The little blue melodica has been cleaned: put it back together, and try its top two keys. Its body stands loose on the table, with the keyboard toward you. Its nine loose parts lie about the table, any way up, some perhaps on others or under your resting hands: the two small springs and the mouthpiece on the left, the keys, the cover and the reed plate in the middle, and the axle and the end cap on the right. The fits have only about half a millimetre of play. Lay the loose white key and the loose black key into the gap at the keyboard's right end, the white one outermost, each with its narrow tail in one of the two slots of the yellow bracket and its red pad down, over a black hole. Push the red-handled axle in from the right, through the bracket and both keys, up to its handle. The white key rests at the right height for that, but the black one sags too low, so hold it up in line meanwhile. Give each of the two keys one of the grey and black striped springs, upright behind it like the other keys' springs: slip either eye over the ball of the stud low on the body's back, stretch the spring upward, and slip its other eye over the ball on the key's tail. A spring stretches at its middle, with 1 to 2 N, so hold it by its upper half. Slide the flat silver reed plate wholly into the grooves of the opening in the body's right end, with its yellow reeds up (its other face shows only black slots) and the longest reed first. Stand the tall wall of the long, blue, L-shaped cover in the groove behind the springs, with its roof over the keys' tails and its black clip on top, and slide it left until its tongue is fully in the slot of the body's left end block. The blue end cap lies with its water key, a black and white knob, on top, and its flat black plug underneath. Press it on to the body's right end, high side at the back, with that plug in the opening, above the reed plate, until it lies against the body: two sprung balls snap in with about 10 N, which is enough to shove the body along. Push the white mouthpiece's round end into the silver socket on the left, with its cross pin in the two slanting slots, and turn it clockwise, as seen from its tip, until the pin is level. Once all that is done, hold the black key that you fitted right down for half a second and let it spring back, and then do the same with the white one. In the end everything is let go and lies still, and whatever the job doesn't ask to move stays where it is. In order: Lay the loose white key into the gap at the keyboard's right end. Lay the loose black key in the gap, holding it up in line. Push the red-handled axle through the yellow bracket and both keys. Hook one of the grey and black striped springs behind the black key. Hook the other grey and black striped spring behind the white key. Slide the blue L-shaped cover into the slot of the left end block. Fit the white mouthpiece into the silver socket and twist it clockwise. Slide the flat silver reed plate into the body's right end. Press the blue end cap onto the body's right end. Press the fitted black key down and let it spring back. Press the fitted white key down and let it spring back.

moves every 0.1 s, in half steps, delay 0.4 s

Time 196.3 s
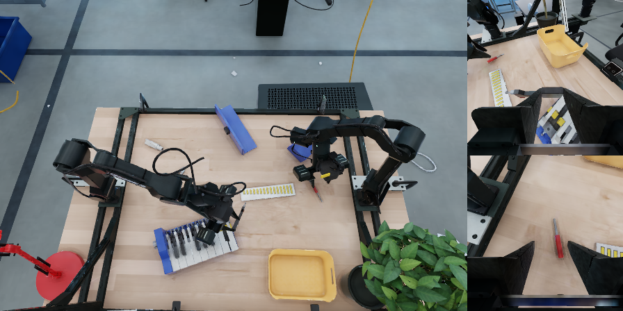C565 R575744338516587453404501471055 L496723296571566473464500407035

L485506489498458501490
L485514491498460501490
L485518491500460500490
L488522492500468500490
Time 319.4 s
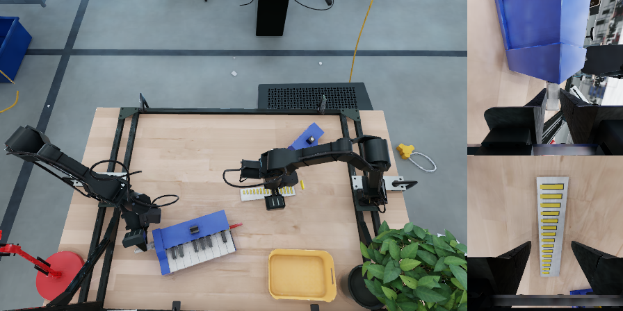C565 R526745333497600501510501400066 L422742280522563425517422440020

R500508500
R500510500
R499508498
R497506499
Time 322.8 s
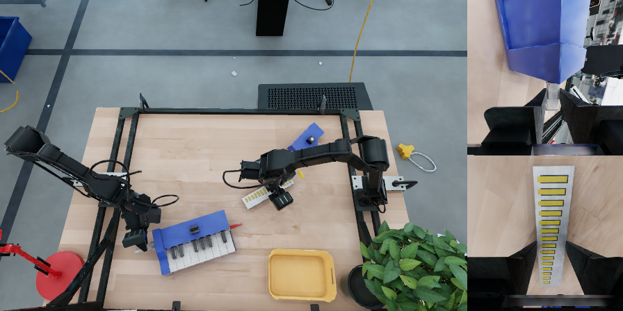C565 R525746332497600500554501416046 L422742280522563425518422440020

R498498501500460500490
R498498501500460500490
R498500501501460502490
R498500501501462502490
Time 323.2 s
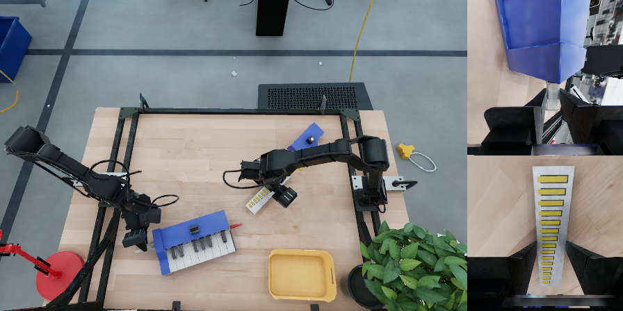C565 R526746332497600498575501434046 L422742280522563425518422440020

R499500498500460500490
R498498501500460500490
R498498501500460500490
R498500501500460500490
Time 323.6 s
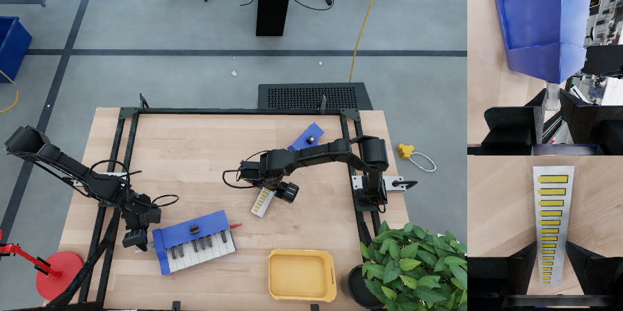C565 R526746332498600497590501457046 L422742280522563425518422440020

R498500501501462502490
R500500500501460502490
R500500500500460500490
R497498499500460500490
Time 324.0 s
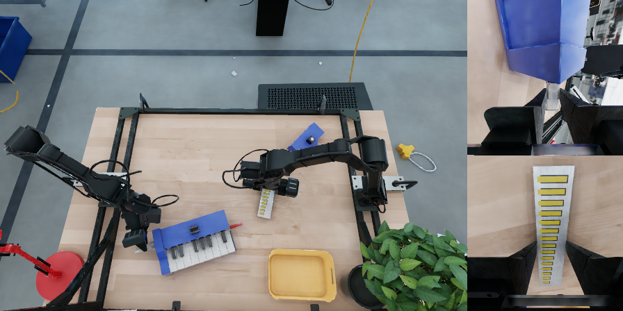C565 R526746331499600496599501484046 L422742280522563425518422440020

R497498499501460502490
R500500500501460502490
R500500500500460500490
R498500501500460500490
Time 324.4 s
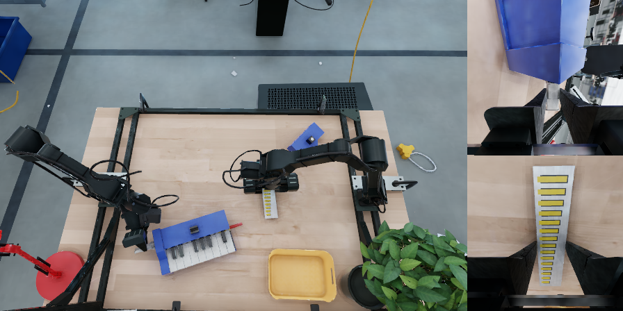C565 R526747331499600496599501511046 L422742280522563425518422440020

R498498501501460502490
R498498501501476502490
R500498500500492500490
hold
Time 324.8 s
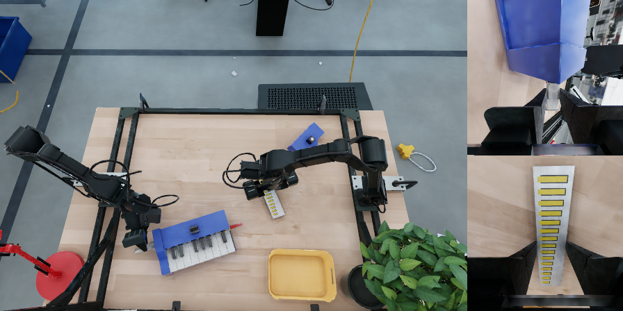C565 R526747331500600496592502538046 L422742280522563425518422440020

hold
hold
hold
R498502501
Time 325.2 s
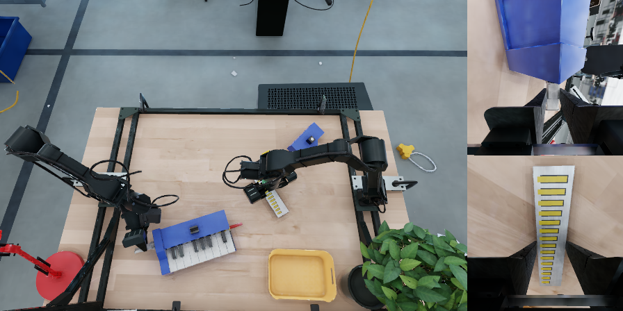C565 R527747331501600496588502548046 L422742280522563425518422440020

R498506501
R500508500
R499506498
R500506500
R500506500
R500510500
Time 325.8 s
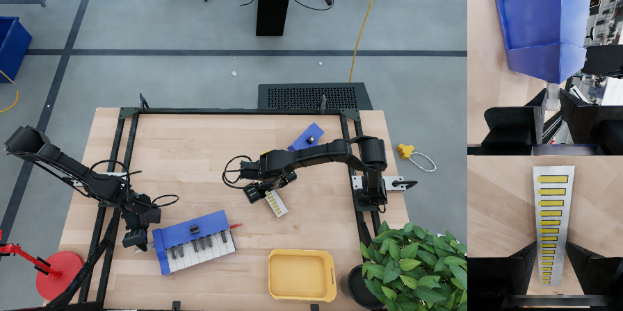C565 R526748331500600496588502548046 L422742280522563425518422440020

R500508500
R498504501
R500506500
R500508500
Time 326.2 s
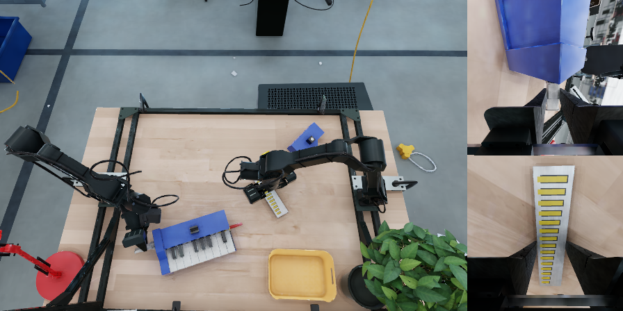C565 R526749331500600496588502548046 L422742280522563425518422440020

R500506500
R500500500
hold
hold
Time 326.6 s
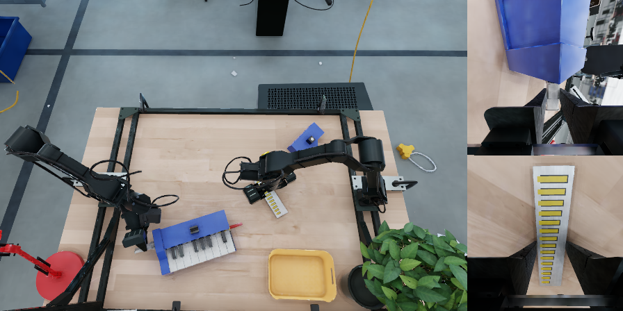C565 R526750331500600496588502548046 L422742280522563425518422440020

hold
hold
R500502500500500500514
R500500500501500502512
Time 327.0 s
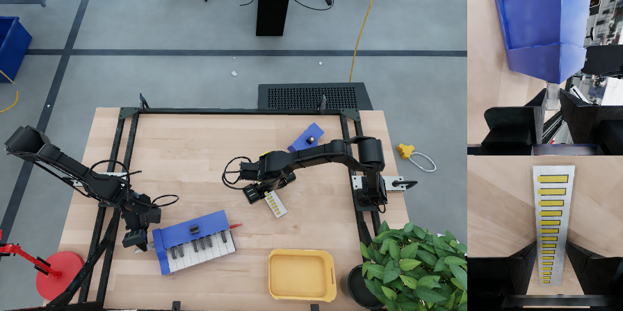C565 R526750331500600496588502548046 L422742280522563425518422440020

R502502499500500500509
hold
hold
hold
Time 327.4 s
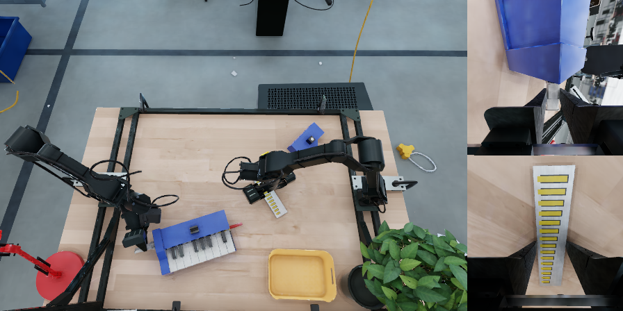C565 R526750331499600495588503548056 L422742280522563425518422440020

R502480499
R502462499
R498448501
R498446501
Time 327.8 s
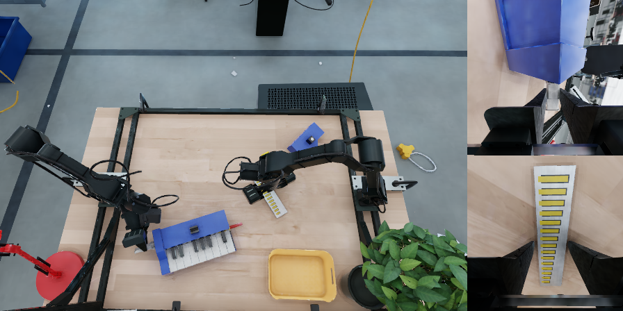C565 R526750331499600496588503548056 L422742280522563425518422440020

R498466501
R497488499
hold
hold
